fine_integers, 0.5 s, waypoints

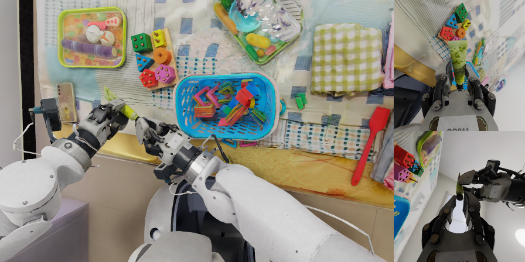R 423 98 246, 58 82 -2, -42 32 85, 15. L 459 152 248, 56 -10 -82, 69 -49 53, 28. Camera 454 -177 701, -10 31 -95, -3 -95 -31
42306,9825,24633,525,18127,14849,1490,45944,15244,24769,23416,13154,6495,2761

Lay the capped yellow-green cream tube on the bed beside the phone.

42737,10374,24548,511,18126,14844,0,45988,15234,24807,23567,13038,6534,0
